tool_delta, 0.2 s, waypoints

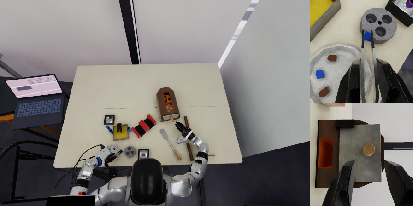R 135 971 317, -72 1 70, 0 -100 1, 37. L -250 1011 131, 61 70 38, 63 -14 -76, 18. Camera 1069, 0 90 43, 100 0 0

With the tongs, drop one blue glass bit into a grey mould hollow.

R500500500500500501499 L502504508488507517486
